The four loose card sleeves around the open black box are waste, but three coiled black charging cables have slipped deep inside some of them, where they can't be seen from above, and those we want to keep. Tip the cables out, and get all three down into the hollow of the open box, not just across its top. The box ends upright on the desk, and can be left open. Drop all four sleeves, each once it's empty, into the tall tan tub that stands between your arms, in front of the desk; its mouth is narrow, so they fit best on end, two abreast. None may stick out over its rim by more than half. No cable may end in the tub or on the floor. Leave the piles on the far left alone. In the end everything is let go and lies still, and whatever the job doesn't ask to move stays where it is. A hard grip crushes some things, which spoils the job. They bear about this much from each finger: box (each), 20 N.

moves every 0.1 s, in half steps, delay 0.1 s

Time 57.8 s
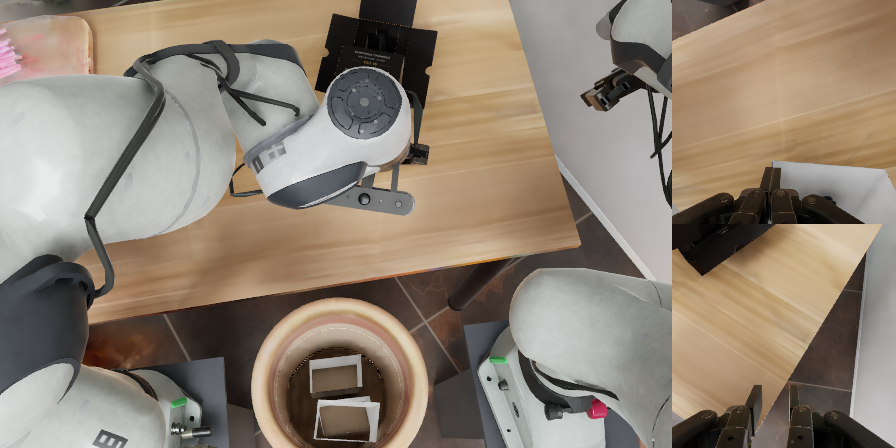C572 R592706363480596522575500566026e575590247 L518722345512595527402507518003e440589268

L506496502
hold
hold
L496502501
L496502501
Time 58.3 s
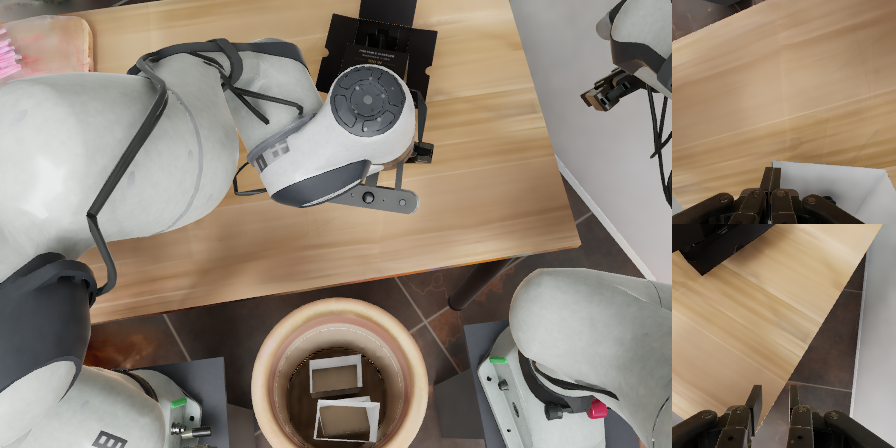C572 R592706363480596522575500566026e575590247 L519722346512595527402508518003e440589268

L496502499
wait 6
L499496502
L499496502
L501490504496500501497
L500484506491500502497
L501472511482500503497
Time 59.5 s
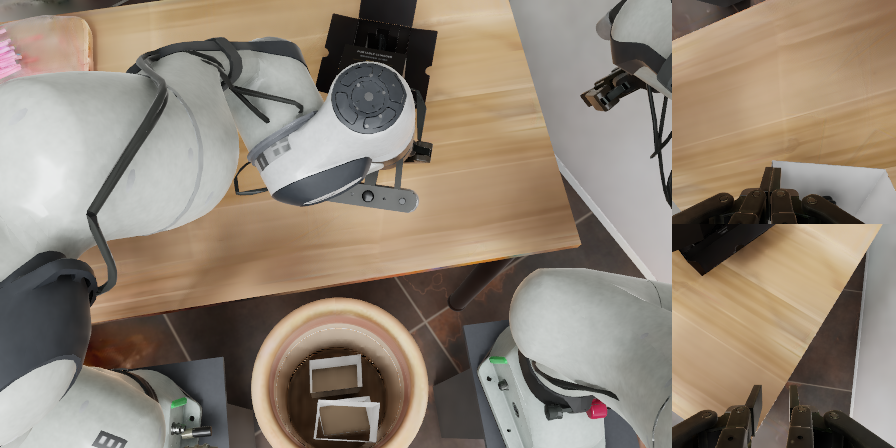C572 R592706363480596522575500566026e575590247 L519722346512596526402507518003e440589268

L502462515478500504497
L505452520474500505497
L507446525470500504497
L508444531467500505497
L508446538465500505497
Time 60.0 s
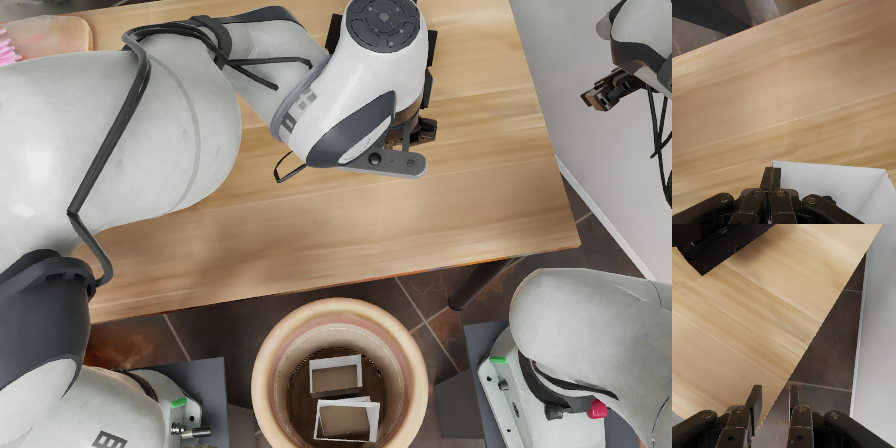C572 R592706363480596522575500566026e575590247 L519714348508599510401506516003e440589269

L510450545463500506497
L513456549459500505497
L516452546457500504497
L517446542455498504497
L514430523453498503497
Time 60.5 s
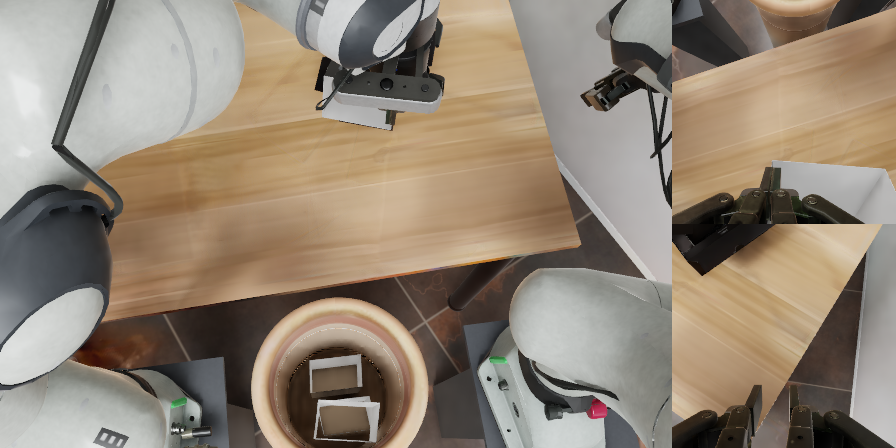C572 R592706363480596522575500566026e575590247 L519703353501599487401503515003e442592277

L513416504451498505497
L506418464453498503497
L503426432455496504497
L495452388460494503497
L488474355464492502497
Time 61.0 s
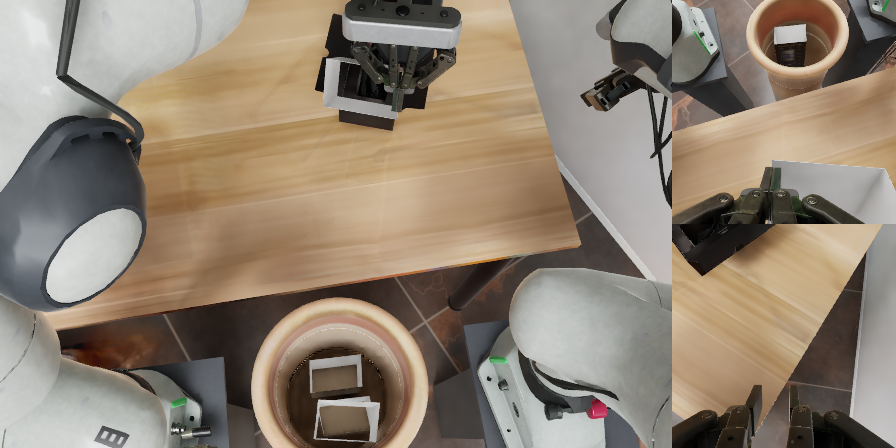C572 R592706363480596522575500566026e575590247 L519689349497592461401503514003e444597288

L480494330468488503497
L469504312471486506497
L458510300473486509497
L451512296474484509497
L448514298476484510497
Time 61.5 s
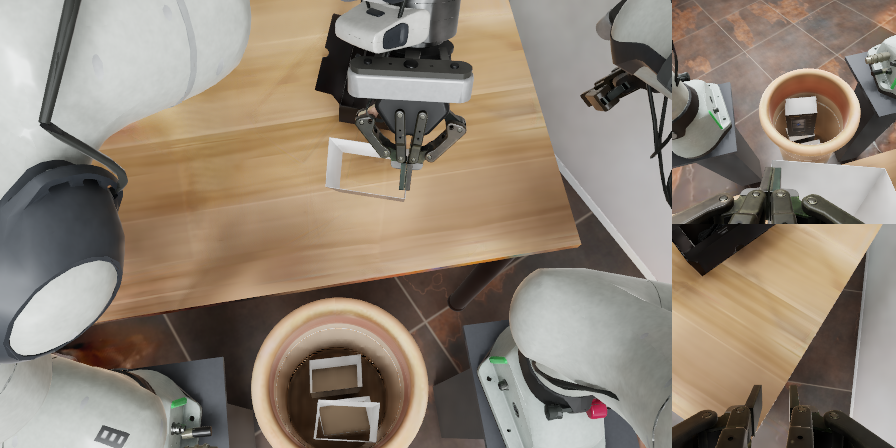C572 R592706363480596522575500566026e575590247 L520685315498577437401506511003e442593279

L448516300478484510497
L447520308478484510497
L451524315478484510497
L457544352478484510497
L464562388478486510497
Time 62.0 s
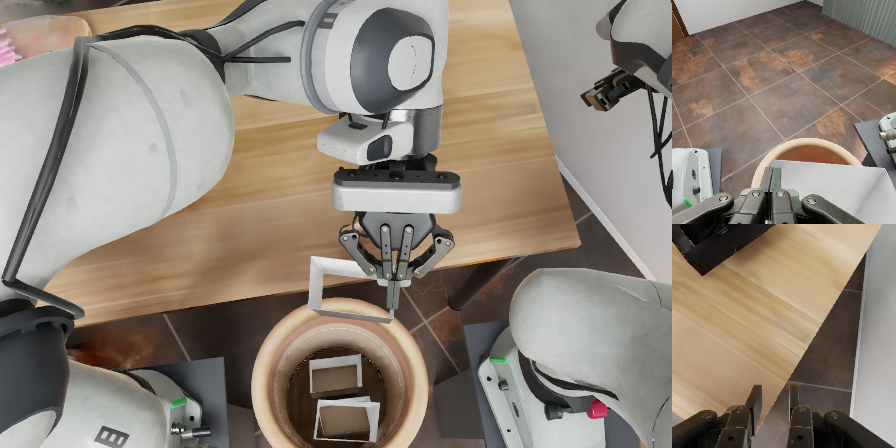C572 R592706363480596522575500566026e575590247 L515686279498563423400504506003e439588262

L474596440481488509497
L484626483481490507497
L494658505484492504497
L501680511485494502497
L497694510489496501497
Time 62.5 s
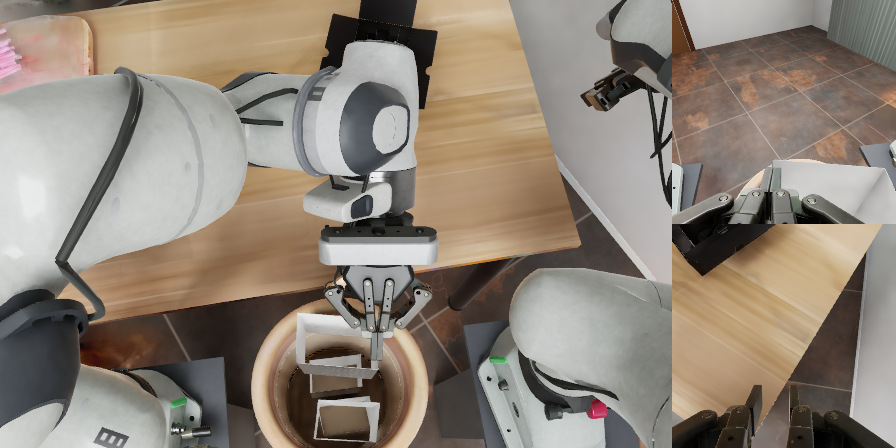C572 R592706363480596522575500566026e575590247 L512703269500555416400500501003e441590267

L493698504493500502497
L489672501
L489646501
L493598504e515556585
L495562509e502538557
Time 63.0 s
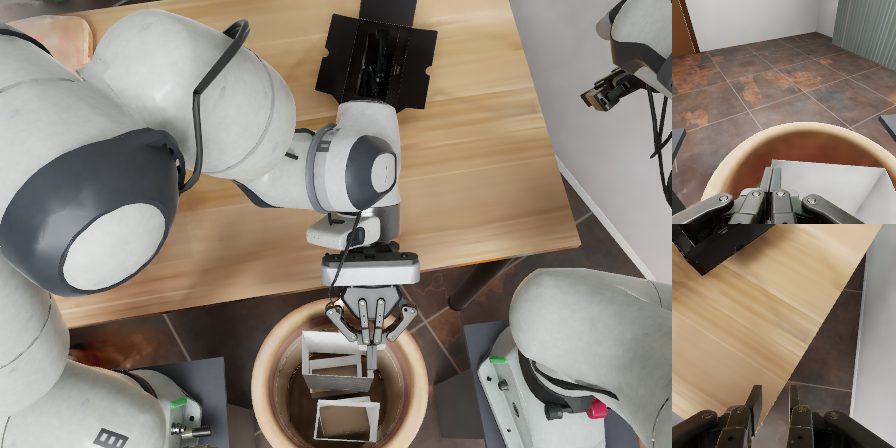C572 R592706363480596522575500566026e575590247 L512732269501550413400500499003e449600292

L497532512
L495514511
L493508510506500502497
L490508507506500502497
L488508505506500502497
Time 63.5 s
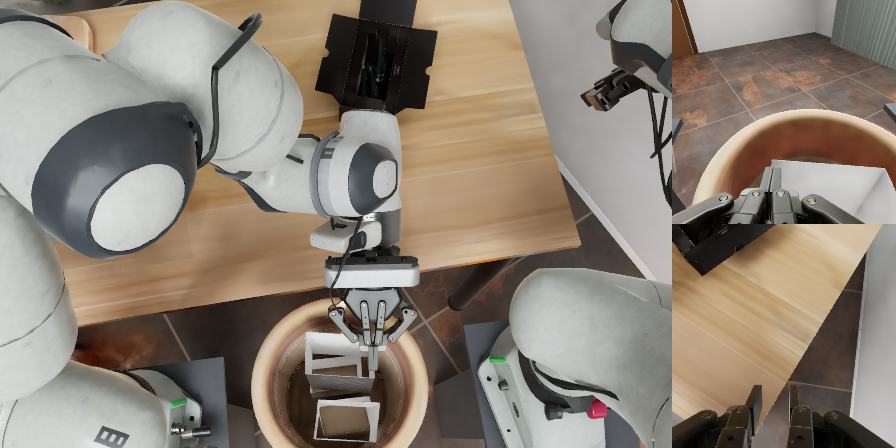C572 R592706363480596522575500566026e575590247 L512739270501549413400501500003e450605299

L488508505505500504497
L489508503
L490506499
L491506495
L493504494
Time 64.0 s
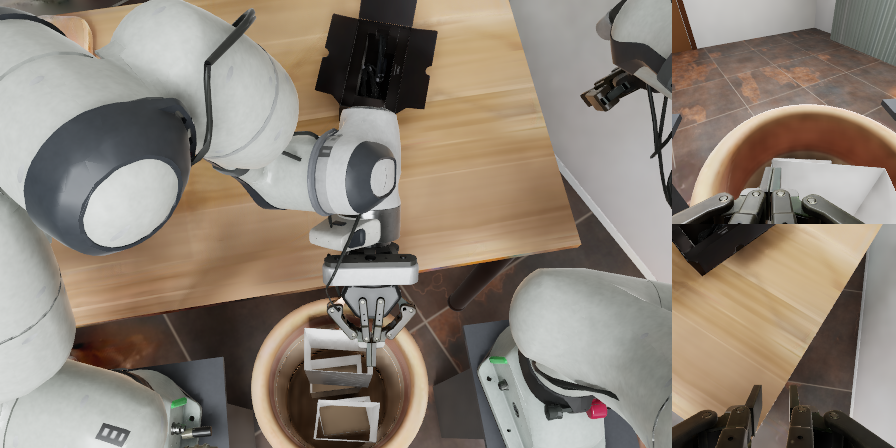C572 R592706363480596522575500566026e575590247 L512739271500551414400500500003e449605299

L495502494
hold
hold
hold
hold
L501500502501500498523
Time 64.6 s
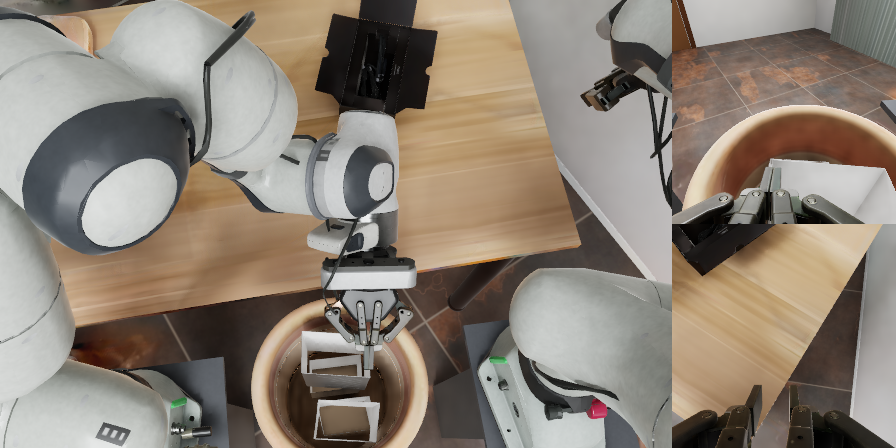C572 R592706363480596522575500566026e575590247 L511740270500551414400499500003e449605299

L501500502501500498523
L501498502501500498523
L499498502500500500512
hold
hold
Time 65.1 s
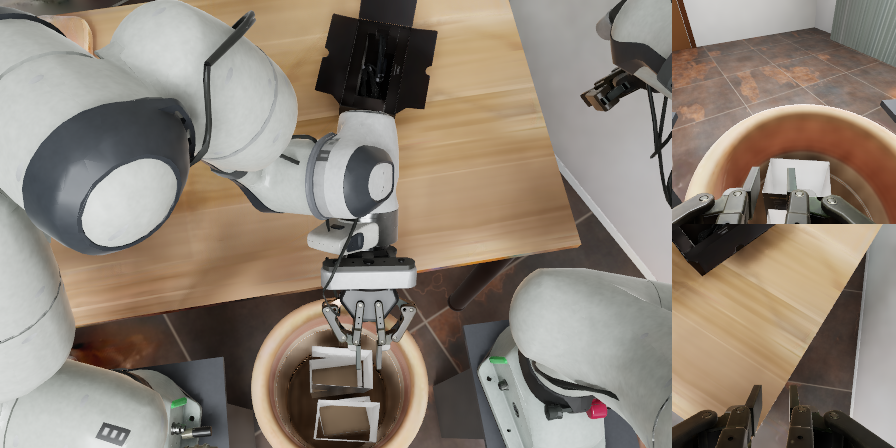C572 R592706363480596522575500566026e575590247 L511740270500551414400499500026e449605299

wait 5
L500492500
L500488500
L499460504
L497434503
L483402522500496500500
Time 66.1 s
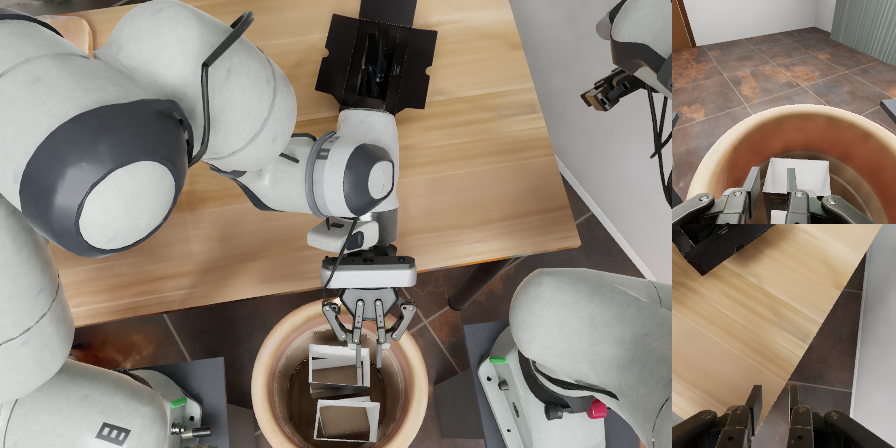C572 R592706363480596522575500566026e575590247 L511738271500551414400499500026e448604298

L474382540500492500500e446436420
L451382575500482500500e437440422
L431394601500476500500
L412412624500470500500
L402428636498470499500
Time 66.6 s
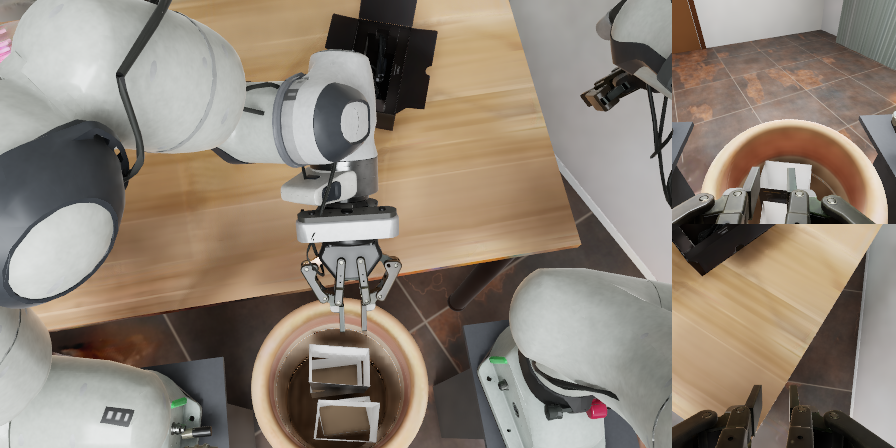C572 R592706363480596522575500566026e575590247 L503720283505552415400499493026e440596288

L399436640499472498500
L405438643497474495500
L424446626497480495500
L438452607497484495500
L462468572497492495500
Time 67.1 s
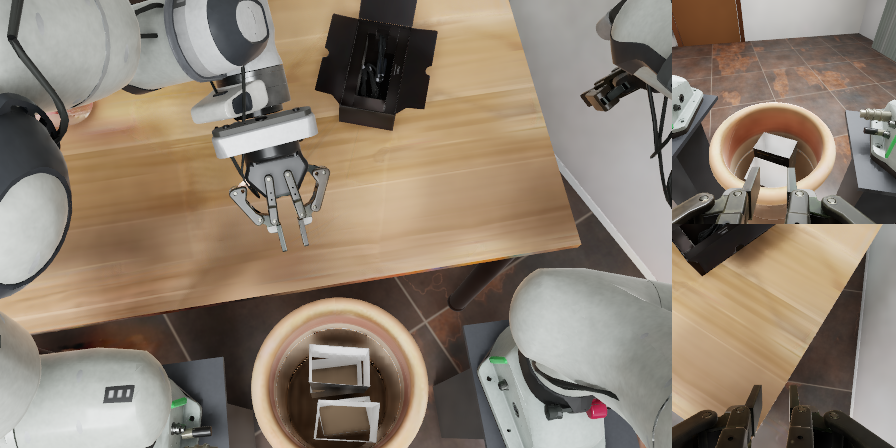C572 R592706363480596522575500566026e575590247 L484709309522553418404498473026e431593284

L483480545497498495500
L496490522497502495500
L503496511495504494500
L504500507495504494500
L502500507495504494500
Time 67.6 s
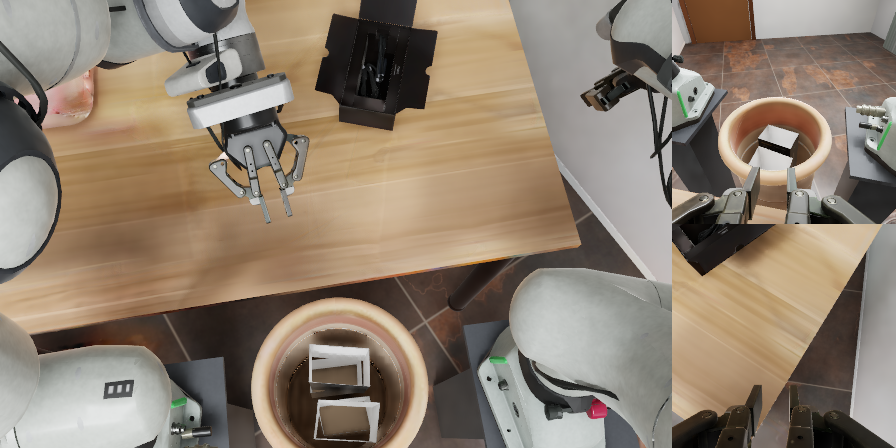C572 R592706363480596522575500566026e575590247 L480705316526554420405498468026e429593285

L502500507495504494500
L502500507495504494500
L502500507495504496500
L502502507
L503502505
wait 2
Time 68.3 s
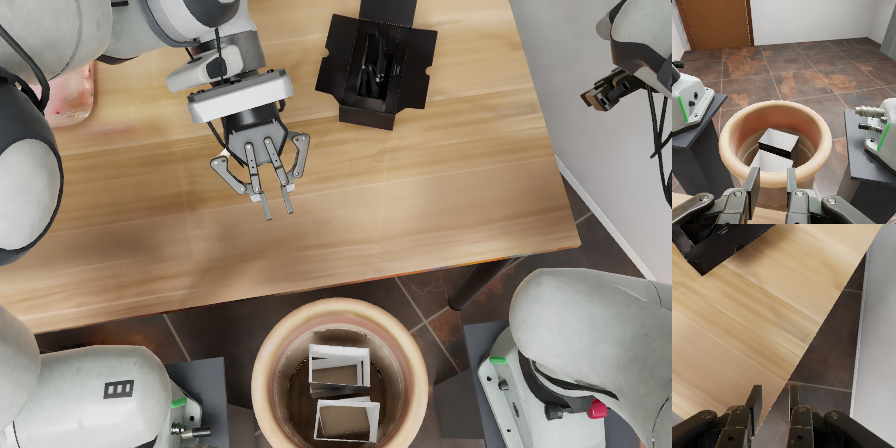C572 R592706363480596522575500566026e575590247 L480706317526551418405499470026e429594288

hold
L499498496
L499498498
L497498497
L497498497
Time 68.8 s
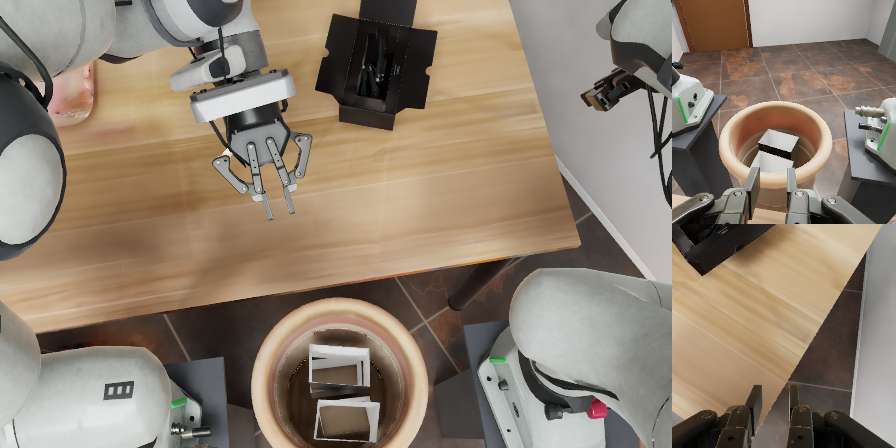C572 R592706363480596522575500566026e575590247 L481706317525550417404499470026e429595289

L497496497
L499496498
L499496498
L499498498
L499500496
L499500496
L499502496
L499502496
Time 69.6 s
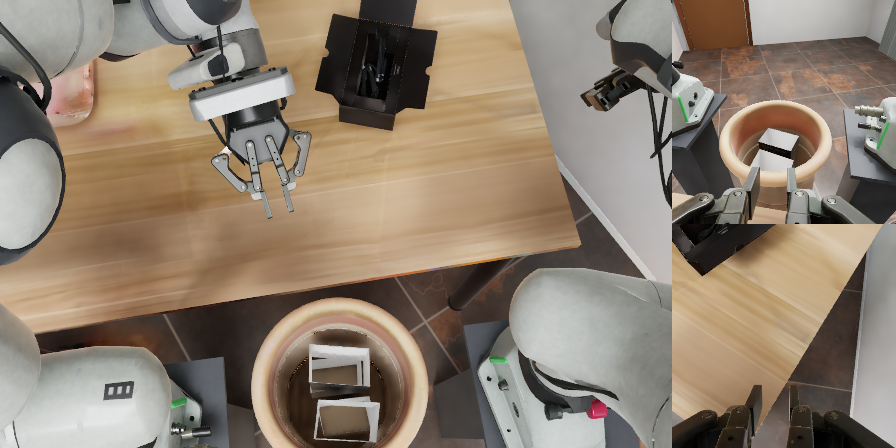C572 R592706363480596522575500566026e575590247 L480705317525551418404499471026e429594288

L499502496
L499502496
hold
hold
hold
hold
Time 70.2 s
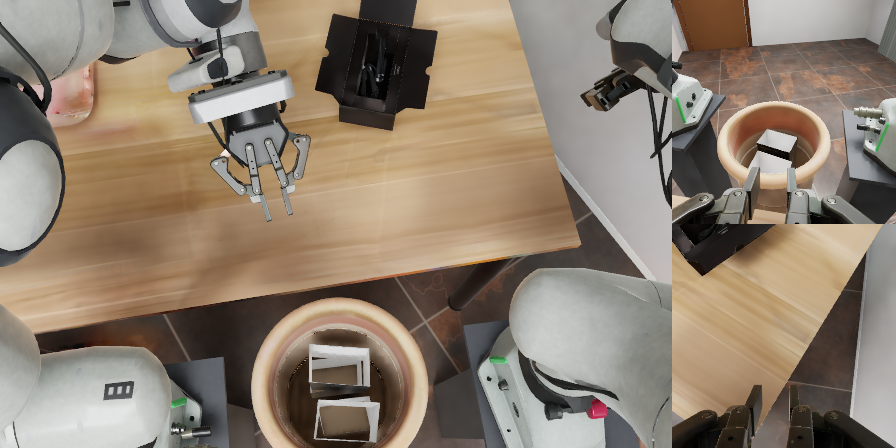C572 R592706363480596522575500566026e575590247 L480705316525551418404499471026e429594288

hold
hold
hold
hold
hold
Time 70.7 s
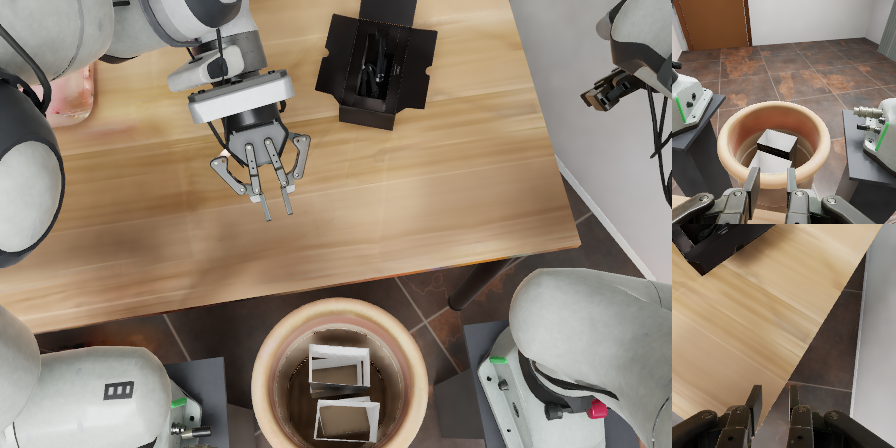C572 R592706363480596522575500566026e575590247 L480705316525551418404499471026e429594288

hold
hold
hold
hold
hold
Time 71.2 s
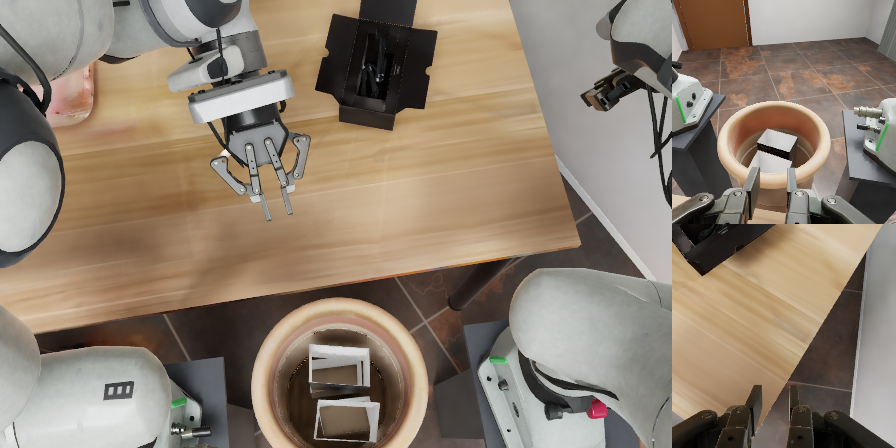C572 R592706363480596522575500566026e575590247 L480705316525551418404499471026e429594288

done
